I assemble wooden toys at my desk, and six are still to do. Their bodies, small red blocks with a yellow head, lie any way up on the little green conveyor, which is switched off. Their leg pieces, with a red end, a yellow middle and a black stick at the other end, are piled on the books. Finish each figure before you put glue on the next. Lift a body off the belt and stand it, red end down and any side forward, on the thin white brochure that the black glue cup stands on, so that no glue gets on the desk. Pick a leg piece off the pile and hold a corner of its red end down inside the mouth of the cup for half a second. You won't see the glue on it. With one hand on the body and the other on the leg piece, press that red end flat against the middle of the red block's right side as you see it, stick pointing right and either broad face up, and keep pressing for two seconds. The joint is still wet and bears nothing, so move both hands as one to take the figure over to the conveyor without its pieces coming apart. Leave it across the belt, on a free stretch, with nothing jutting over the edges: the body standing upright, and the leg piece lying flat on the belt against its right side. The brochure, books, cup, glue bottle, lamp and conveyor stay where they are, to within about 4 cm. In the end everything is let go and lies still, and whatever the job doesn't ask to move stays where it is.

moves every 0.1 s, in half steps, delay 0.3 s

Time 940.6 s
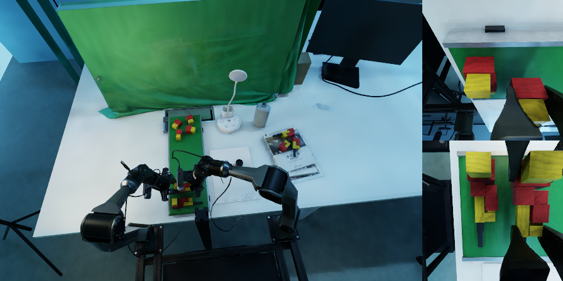C558 R475741339473596499492499600031 L457740338549587504492500600038

R476508507504502509490 L507520497
R477504509504502509490 L508516500
R477504509504502509490 L508516500
R477506509504502509490 L509518498
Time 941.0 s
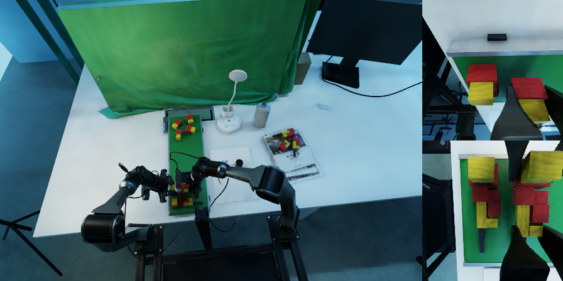C558 R473743338474597499491499600031 L456742337549587504493499600038

R479508509504502509490 L509522498
R480504508504502509490 L509516498
R480498508504502509490 L509510498
R480494508504502509490 L509506496
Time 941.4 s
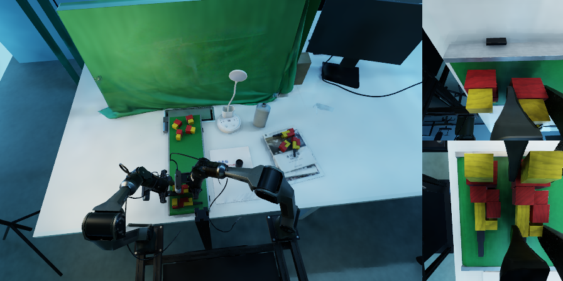C558 R473745339474597499491499600031 L456744337549587505493499600038

R478494507504502509490 L509506496
R478494507504502509490 L509506496
R480492508504502509490 L509504496
R480490506504502509490 L509500496
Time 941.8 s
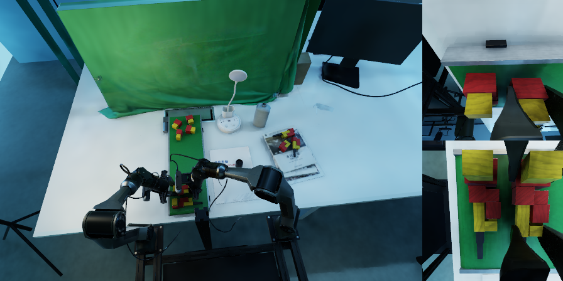C558 R473746339474597499491499600031 L456745337550587505493499600038

R480488506504502509490 L509500496
R480488506504502509490 L509498496
R489492504503500505490 L507500497
R496496501500500502490 L504500499499500498490
